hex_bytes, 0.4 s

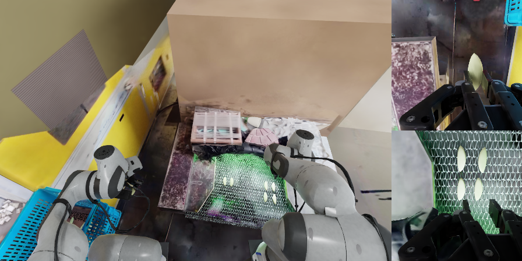R 416 961 429, -1 100 -8, -98 0 18, 32. L -330 892 350, 0 100 1, -98 0 18, 19. Camera 1129, -2 79 62, 100 3 0

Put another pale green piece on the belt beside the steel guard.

800800800800800800A4070B5578E68007D780DFF4
